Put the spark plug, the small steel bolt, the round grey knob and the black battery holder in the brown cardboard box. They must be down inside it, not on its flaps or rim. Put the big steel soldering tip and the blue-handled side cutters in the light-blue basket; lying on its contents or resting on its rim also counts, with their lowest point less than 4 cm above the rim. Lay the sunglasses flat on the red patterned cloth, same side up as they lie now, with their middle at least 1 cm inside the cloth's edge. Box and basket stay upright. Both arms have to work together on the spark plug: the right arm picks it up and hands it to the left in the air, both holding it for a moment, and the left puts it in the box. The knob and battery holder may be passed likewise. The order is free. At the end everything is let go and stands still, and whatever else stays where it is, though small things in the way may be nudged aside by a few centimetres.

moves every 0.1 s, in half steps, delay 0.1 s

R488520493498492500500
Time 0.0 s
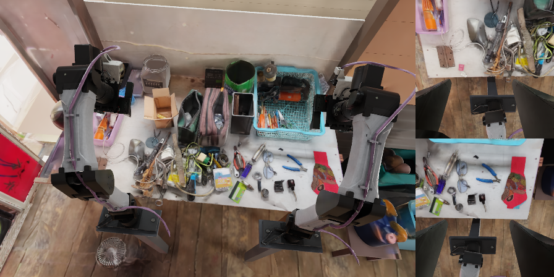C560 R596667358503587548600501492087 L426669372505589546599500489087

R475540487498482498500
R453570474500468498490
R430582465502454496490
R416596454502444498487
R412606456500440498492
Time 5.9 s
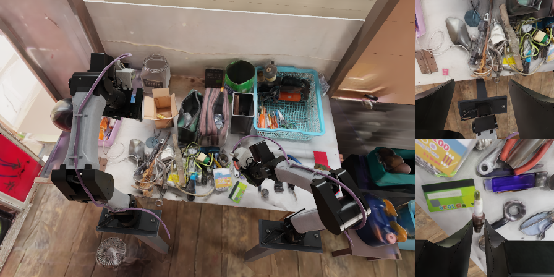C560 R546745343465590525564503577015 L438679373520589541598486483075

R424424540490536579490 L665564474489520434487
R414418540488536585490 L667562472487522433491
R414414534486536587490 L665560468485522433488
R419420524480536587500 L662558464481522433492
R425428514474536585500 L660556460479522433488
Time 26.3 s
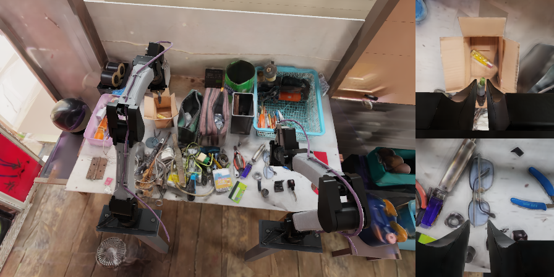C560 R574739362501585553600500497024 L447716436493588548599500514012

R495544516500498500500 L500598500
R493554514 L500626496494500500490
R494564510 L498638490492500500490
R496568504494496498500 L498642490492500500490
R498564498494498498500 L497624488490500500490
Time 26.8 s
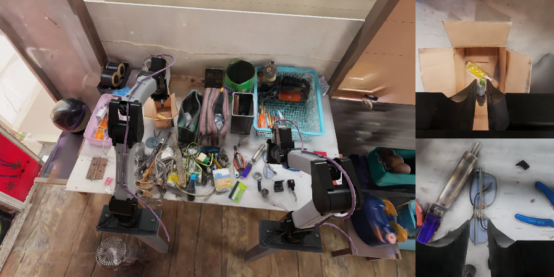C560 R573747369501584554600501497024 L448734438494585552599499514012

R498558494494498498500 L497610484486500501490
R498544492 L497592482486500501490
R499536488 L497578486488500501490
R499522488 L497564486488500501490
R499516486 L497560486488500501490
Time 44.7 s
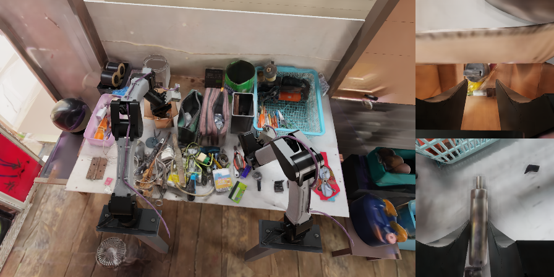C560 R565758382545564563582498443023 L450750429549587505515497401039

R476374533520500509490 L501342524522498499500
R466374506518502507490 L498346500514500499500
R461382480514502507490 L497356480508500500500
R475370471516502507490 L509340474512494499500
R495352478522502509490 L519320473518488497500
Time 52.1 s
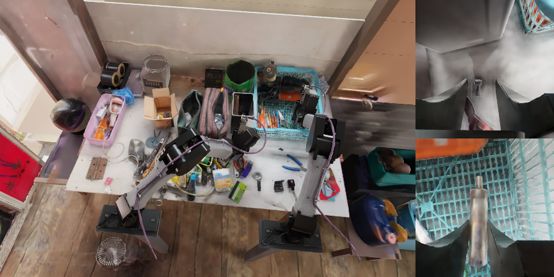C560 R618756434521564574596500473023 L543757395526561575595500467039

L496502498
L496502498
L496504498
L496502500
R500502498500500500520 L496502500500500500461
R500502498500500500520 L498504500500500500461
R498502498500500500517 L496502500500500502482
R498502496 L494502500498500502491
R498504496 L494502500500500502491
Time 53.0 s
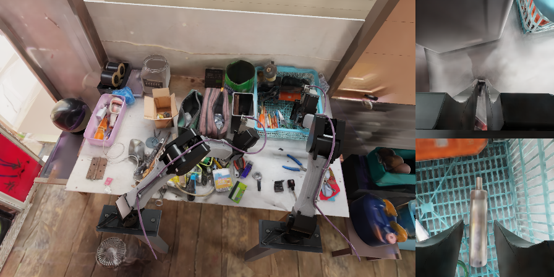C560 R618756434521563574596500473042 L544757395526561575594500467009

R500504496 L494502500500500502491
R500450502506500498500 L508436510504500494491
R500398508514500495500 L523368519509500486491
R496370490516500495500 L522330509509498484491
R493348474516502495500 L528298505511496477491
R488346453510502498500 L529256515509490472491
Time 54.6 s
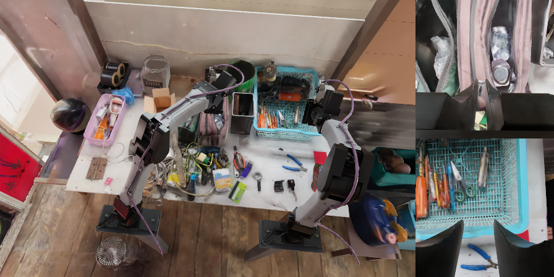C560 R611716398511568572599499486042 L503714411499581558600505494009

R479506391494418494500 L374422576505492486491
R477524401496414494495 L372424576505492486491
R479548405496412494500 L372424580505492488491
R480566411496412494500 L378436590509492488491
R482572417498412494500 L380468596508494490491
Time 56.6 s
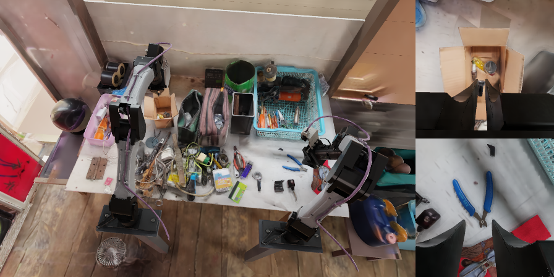C560 R608741365455580539567501574036 L446720439493588546599501514009

L502492502
L502492502
L502492502
L502494502
L500494500
L500494500
L500494500
L500496500
L500496500
L500494500
L500496500
L500496500
L500496500
L500496500
R498514506500504500500 L505526472494500500491
R497526512500508500500 L509554445488500499491
R495544514498512500500 L512596421476500497491
R488558509494516504500 L512622421470500497491
R484570499490518506500 L513640437470500497491
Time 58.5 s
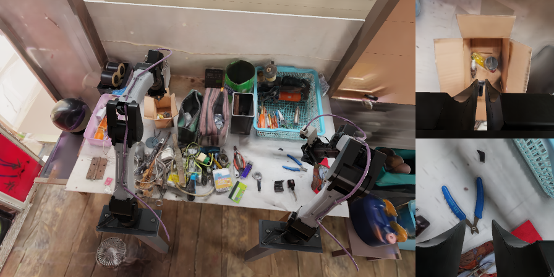C560 R608744370457579543568497573036 L446727434493590544599500515009

R482574495488520507500 L514644449472500497491
R484566493488516505500 L512624463480502499491
R486558491488512505500 L510620461478502501491
R489546486488508505500 L508606460478502503491
R491538484490506502500 L508592464480502503491
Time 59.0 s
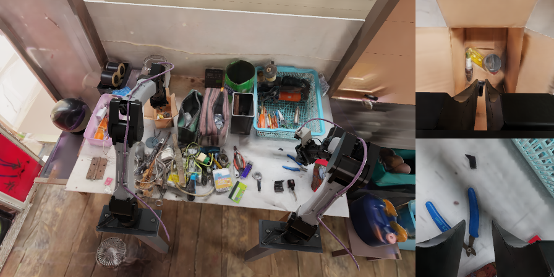C560 R606755374459579545573499568036 L447741431495592539599498516009

R495526486494504500500 L506576466482502503491
R497518486496504500500 L506572466482502503491
R497514484494504500500 L506570466482502503491
R495514482494504500500 L506570464482502503491
R497514482494504500500 L504570464482502503491
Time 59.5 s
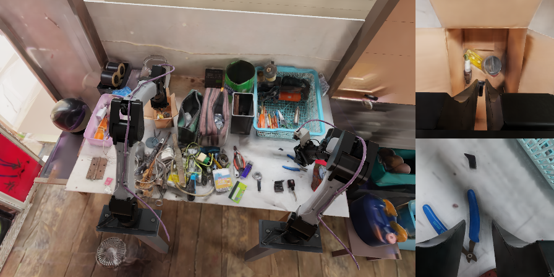C560 R606757374459579545574500568036 L447743431495592539599498516009

R497514482494504500500 L506568464480502503491
R497512484 L505556470484502503491
R498510490 L503532480490500500491
R500506494 L500510490
hold
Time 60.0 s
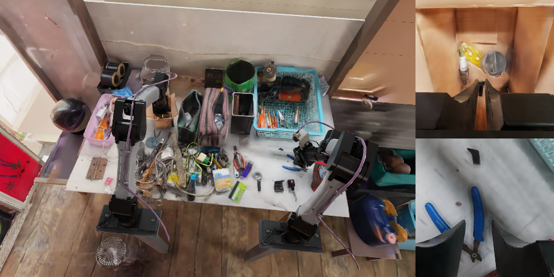C560 R606758372459580543575502566036 L448752426495595532599501515009

hold
hold
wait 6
R500500500500500500464 L500498500500500500514
R500500498500500500464 L500498500500500500507
R498500498500500500484
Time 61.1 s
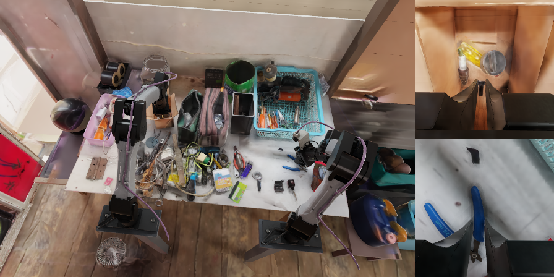C560 R606759372459580544575502566016 L448752426495595532599500515014

R498500498500500500485
R509462518508500496485 L503438518510500500500
R520424537518500491490 L506378534520500497500
R522408535518500491490 L506348540524500497500
R522392539519498489490 L506326546530500497500
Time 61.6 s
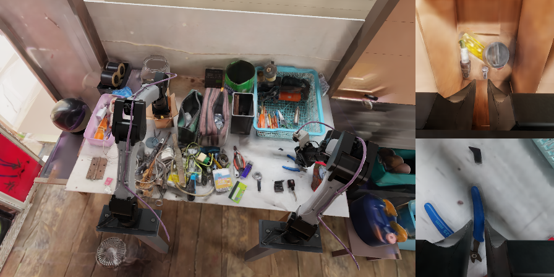C560 R605757371459581543575502566016 L448749424494596528599502515015

R528392531518498491490 L506320534528500497500
R533396518516498491490 L505326520522500497500
R537386514518502491490 L526330495518506497500
R541372516519506489490 L547330476518510495500
R535356528521512489490 L586368448518528493506
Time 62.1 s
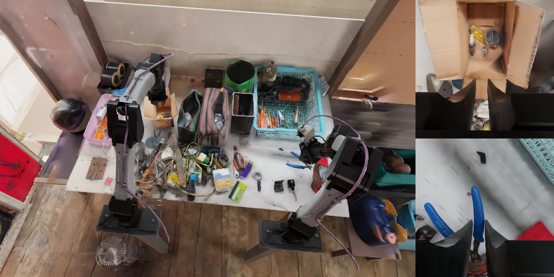C560 R606744369459581542575504566016 L448724423495595530599501514015

R528350539521518489490 L615410430518544491506
R520350541520524491490 L632450406512552491508
R514352537516526495490 L635478395508556494505
R508354544514530497490 L633482395510556494508
R502356552514530497490 L631472400514554491505
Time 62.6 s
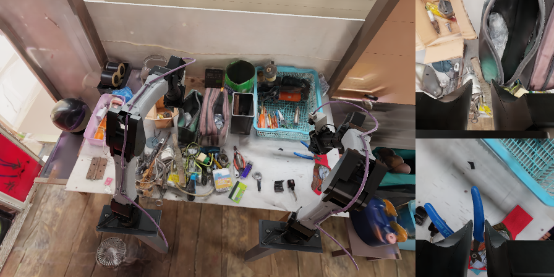C560 R609723371467580549583500556016 L472714406508594534599496486026

R497372564512532497490 L632468406516554489507
R495386570508536500490 L636472409516552489505
R494414582504536502490 L638486415516552489508
R496444590500538504490 L640500419514552489505
R497482594494536506490 L641510425514552491507
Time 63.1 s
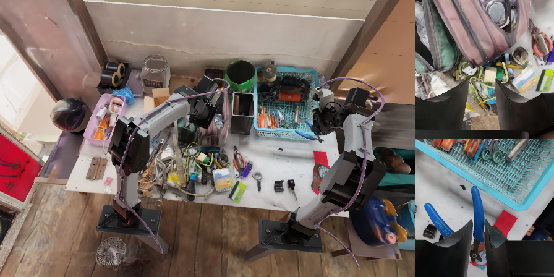C560 R608706384477579556591498541016 L502714386525591533587493452038

R499494598494536504490 L643518431514552491505
R501492606500536500490 L643536431512552493508
R503490610504536498490 L643552429510554496505
R503500604508536498490 L643548429510554494507
R503514598508536498490 L649534429512554489505
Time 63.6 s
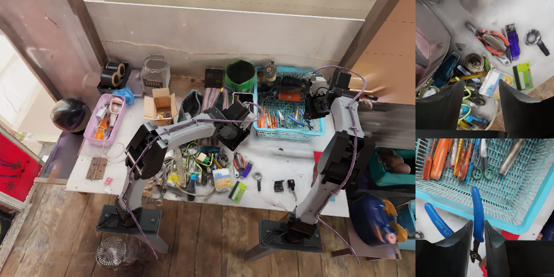C560 R606712403485583554597503522016 L530723369540588527565493425049

R502532580508536498490 L651524427513554487508
R503544568508536498490 L650522421513554487505
R504550552506534498490 L650526417513554487507
R504560536502530498490 L650528417513554485505
R503564524498526498490 L642526421511552485507
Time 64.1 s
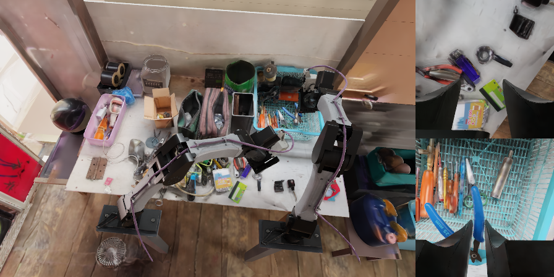C560 R606724417498581559600501503016 L558732352551585515536495407060

R501558522498522498490 L633524426511550487500
R503536520500518498490 L598522449510540490500
R503520518502514498490 L565524469510532490500
R503502514504510498490 L533512488506522492500
R503494512504506498490 L526496499506514492500
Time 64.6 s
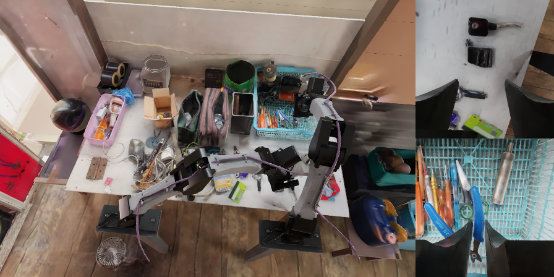C560 R606735420504582556600501492016 L577741339556583504511497401066

R500492510 L524486503506508492500
R498492510 L524484505506506492500
R498492510 L520490505504506492500
R498492510 L516494505504504494500
R498492508 L514496503502504496500
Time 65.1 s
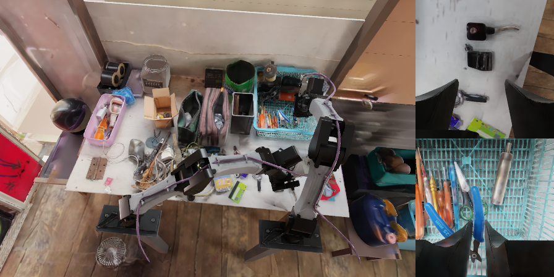C560 R606735420505582557599501490016 L579740339558581503507499400066

R500492508 L510496502
R502492506 L506496502
R502492506
R502492506
R502492506
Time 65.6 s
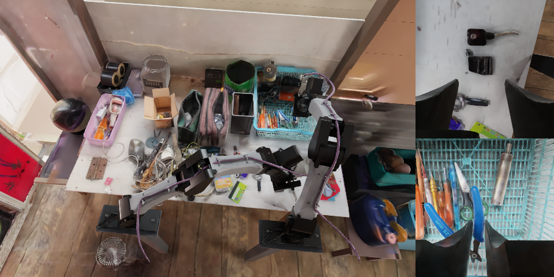C560 R606735420505582557599501490016 L580740339560580503505499400066

R502492506
R502492506
R502492506
R502494506
R500496504
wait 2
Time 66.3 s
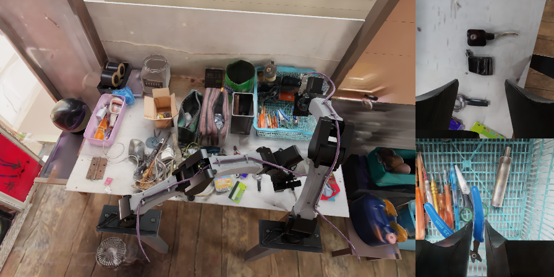C560 R606734421506582558599500490016 L580740339560580503505499400066

hold
R500522508 L502522500500496500500
R501544518 L504542500
R501574524 L506572502500490500500
R501592526 L498600502498486506500
R499578520 L490604500498488510500
R499556516 L488592499498490510500
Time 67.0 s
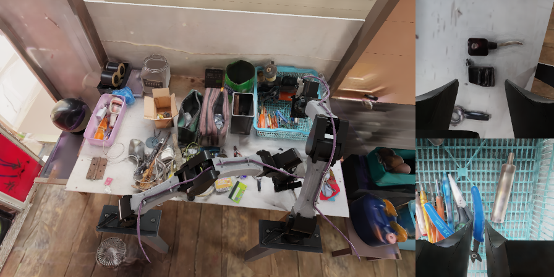C560 R607746426506581558599500490016 L584747340563578504508499400066

R497528514 L490562496500494508500
R499510516 L492540496500496504500
R498504508 L494524496
R496502502 L494520496
R496502500 L490520494
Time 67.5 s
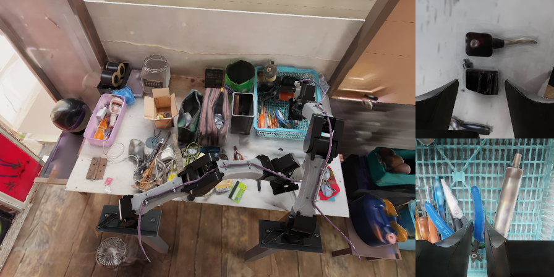C560 R607752428506581558599500490016 L584755341561579505510499400066

R496502500 L490520494
L490520494
L490520494
L490518494
L494510496
L498504498
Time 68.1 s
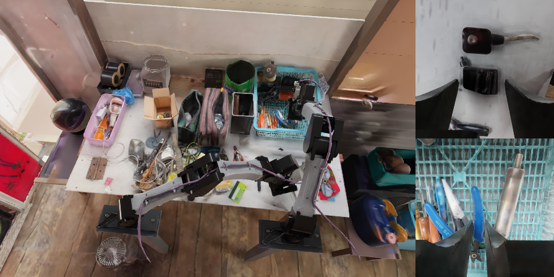C560 R607753428506582558599500490016 L582758340560580505510499401066

hold
hold
hold
R500500500500500500520 L500498500500500500460
R500500500500500500520 L500500500500500500460
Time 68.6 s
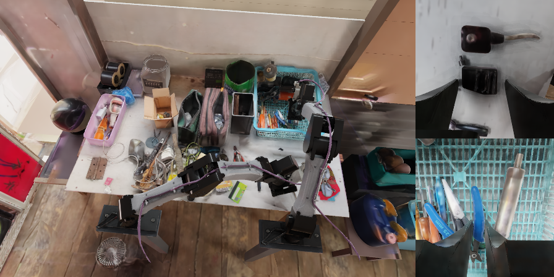C560 R607753428506582558599500490017 L582758340559580506511499401057

R500500498500500500516 L500500500500500500460
L500498500500500500460
R502452508508500498500 L500500500500500500460
R505404520518500497500 L500500500500500500460
R504386510518500497500
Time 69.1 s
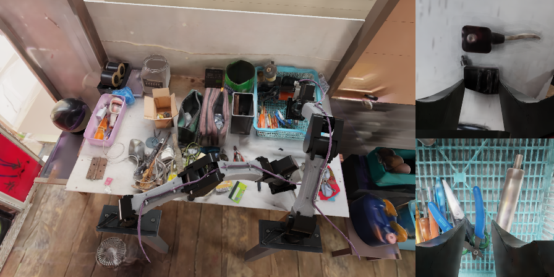C560 R607752428506581558599500490034 L582758340559580506511499401047

R504368500518500497500
R501356486514500497500 L498446500502500492490
R499364470510500498500 L498394500503500486490
R498378456506500498500 L466360496503500488490
R495388444 L446330493505500486490
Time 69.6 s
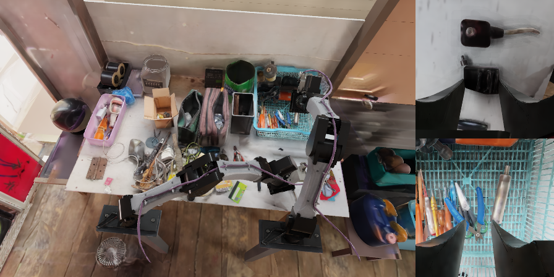C560 R607734428507578562599500490034 L579757339559581506511499401047

R495406432 L422314506505500484490
R492420426500500500500 L411318518507500484490
R492452426494500500500 L396350541508500490490
R492478426490500502500 L381380568508498496490
R495498434488500503500 L370408588508500502490
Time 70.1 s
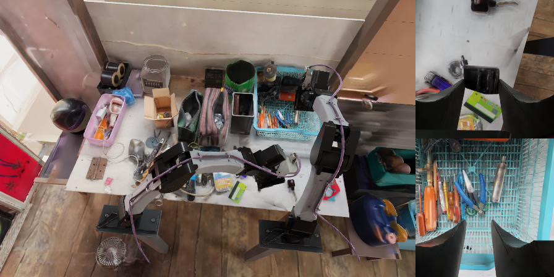C560 R605720418507578562599500490034 L561731339560579508512501401047

R495508440488500503500 L370420594508502502490
R500498456494500502500 L376416596510504500490
R500488466 L380410594510506498490
R503480474 L380410594512508495490
R503478476 L380414592512510495490
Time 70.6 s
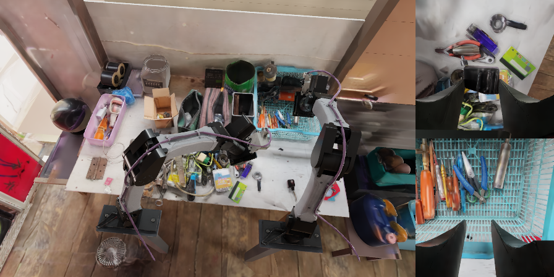C560 R603724412506582557599500490034 L533721358554584512517504402047

R503478476 L376424590512510497490
R505480476 L376430588512512497490
R503480484 L378434590514512495490
R502488490 L380434592514512495490
R502500494 L385436598516512493490
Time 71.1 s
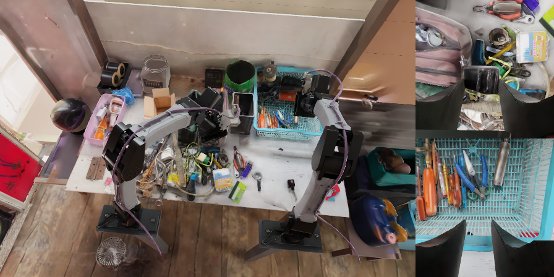C560 R603720410506581559599500490034 L505715377548587513519505402047

R502506496 L391434605520514491490
R502506498 L393446613520514493490
R502504498 L395466615516514495490
R502504500 L397490617514514497490
L398498619514514497490
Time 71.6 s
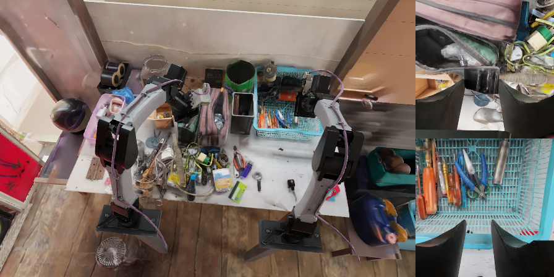C560 R603720410506581558599500489034 L479710399547587518519510402047

L400500621514512497490
L400498623516512497490
L407500617516512497490
L413500608516510497490
L438498581516510497490
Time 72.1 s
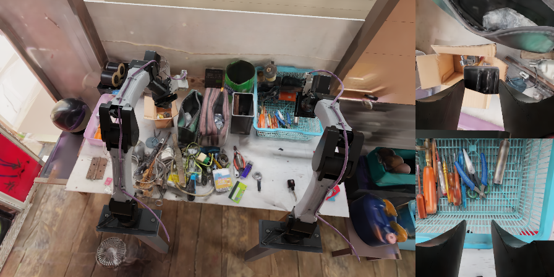C560 R603720410505581558599501490034 L457716422544588519518512402047

L461498558514510495490
L483488531510508496490
L495480518510508494490
L496476510508504494490
L496476508506504494490
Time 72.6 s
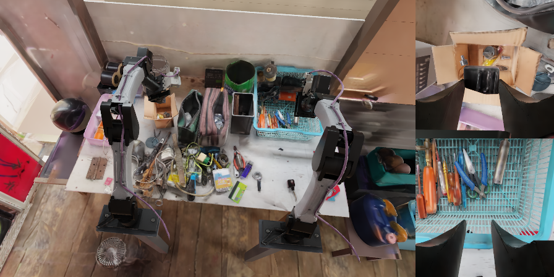C560 R603720410505581558599501490034 L451720430544587521515516402047

L496476508506502494490
L496476508506502494490
L496482506506502494490
L498488504
L500492502
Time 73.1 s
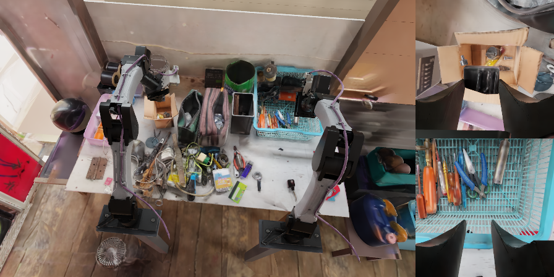C560 R603720410505581558599501490034 L450718431546586522514518403047

L502492500
L502494500
L500494500
L500494500
L500494500
L500494500
L500494500
L500494500
L500494500
L500494500
L500494500
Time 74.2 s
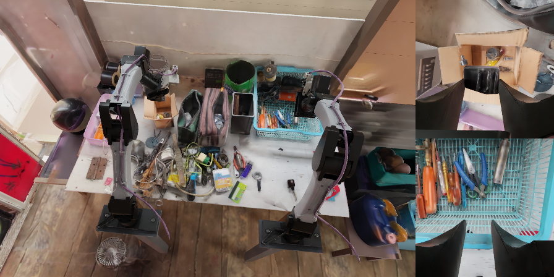C560 R603721410505581558599501490034 L450717431547585522514518403047

L500494500
L500496500
L496522504500490504490
L494548510498480506490
L490586500492468510490
L490612492487458513490
L491624484485458513490
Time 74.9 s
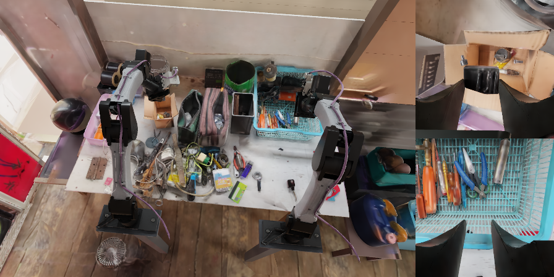C560 R603721410505581558599501490034 L449725436543585531522523405047

L497622480485462513490
L501598480486474509490
L501582478486482507490
L501570480488490505490
L503568478488494505490
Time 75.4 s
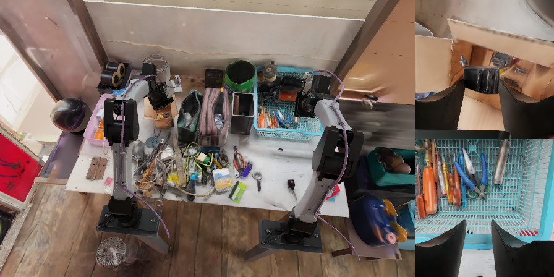C560 R603721410505581558599501490034 L447739436533587536538523410047

L505560478486496505490
L505554478486498505490
L505552480486498505490
L507552480488500505490
L507552480488500505490
L507552480486500503490
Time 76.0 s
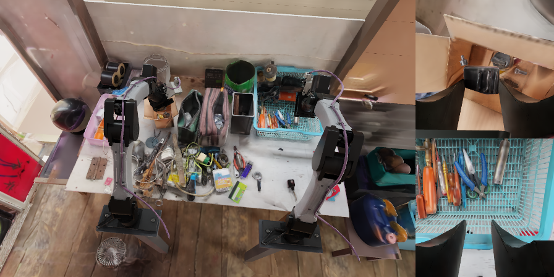C560 R603721410505581558599501490034 L447741436532587537539523411047

L505548482488498503490
L501538486490498502490
L500518492
hold
hold
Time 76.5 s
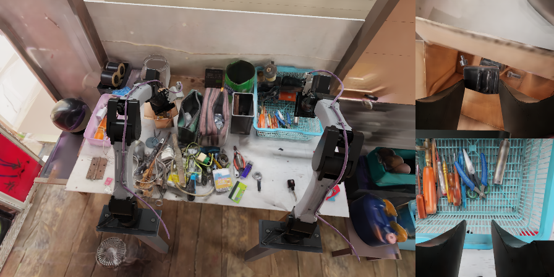C560 R603721410505581558599501490034 L448747433531590532539519410047

hold
L500498500500500500514
L500498500500500500507
L500498500500500500505
hold
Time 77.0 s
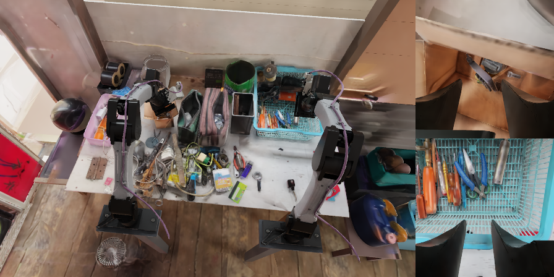C560 R603721410505581558599501490034 L448747433530590532539519410054

L501436514510500500500
L503376528522502497500
L504332532524500497500
L504294534528500497500
L503274524528500497500
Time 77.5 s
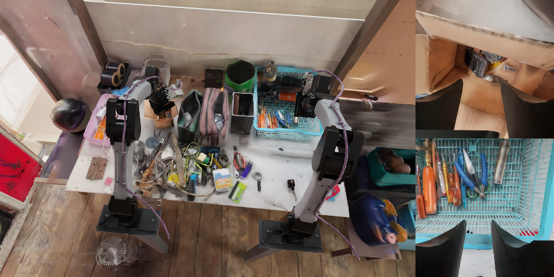C560 R603721410505581558599501490034 L448740432530591529539516410053

L500278510526502497500
L497330480516500497500
L494378456510500500500
L494424448502502500500
L494452448500502500500
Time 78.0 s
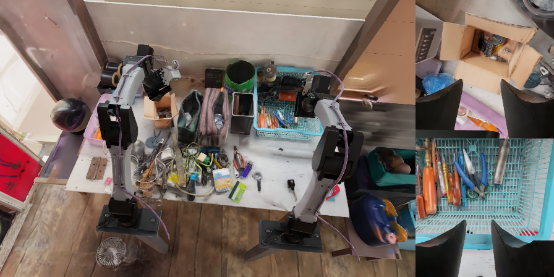C560 R603721410505581558599501490034 L447713428530590532539519410053

L494468466
L497472480
L498466492506500498500
L498462494508500498500
L498462496508500498500
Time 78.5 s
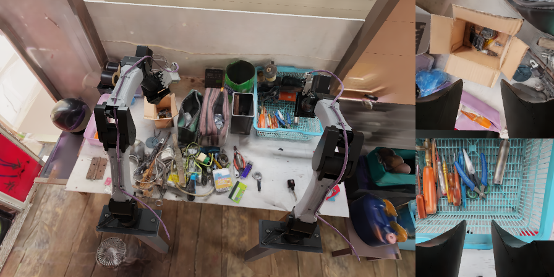C560 R603721410505581558599501490034 L447712424530591529539516409053

L498462496508502498500
L498466496508502500500
L498476498506500500500
L498490500
hold
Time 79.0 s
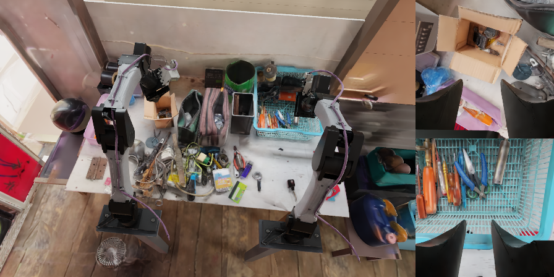C560 R603721410505581558599501490034 L447707423530590533539519410053

L500508500
L500508500
L500508500
L500506502
L500504502
L500504502
L500504502
L500504502
L500504502
L500504502
L500504502
L500504502
L500504502
L500504502
L500504502
L500504502
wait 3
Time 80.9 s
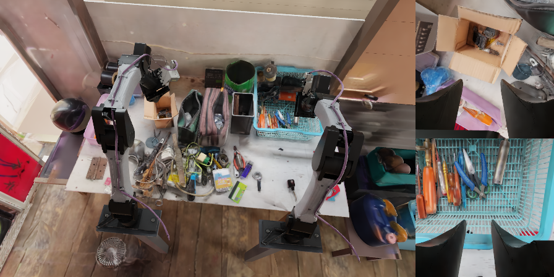C560 R603721410505581558599501490034 L447707423530590532539519410053

done
